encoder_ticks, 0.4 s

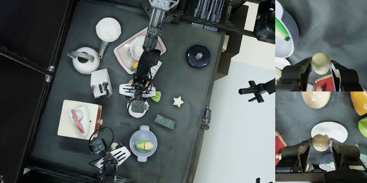R joints -3 20 17 -1 23 -13, 21 30 48, 3 48 -87, -97 -18 -13, 39. L joints 14 -24 68 -2 24 -34, 46 251 55, 7 -37 -92, 66 71 -23, 35. Camera -11 87 1082, 3 -10 -99, -97 -25 0
2019,2273,2239,2033,2313,1903,39,2203,1774,2820,2024,2316,1659,35

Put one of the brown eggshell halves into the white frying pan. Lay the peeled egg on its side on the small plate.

1950,2134,2288,2184,2403,1673,0,2107,1788,2654,2121,2489,1528,0
